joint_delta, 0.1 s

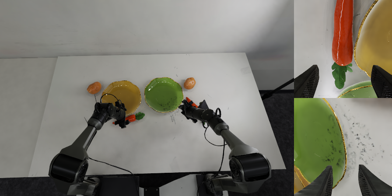R joints 7 96 -50 49 23 18, 376 -187 85, 47 35 -81, -64 -49 -59, 32. L joints -17 101 -67 -19 49 -110, 340 136 95, 15 -29 -94, 96 26 7, 66. Camera 76 28 941, 40 -1 -91, -3 -100 0

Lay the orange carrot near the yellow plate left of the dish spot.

R500500500500500500499 L505495512504495517471
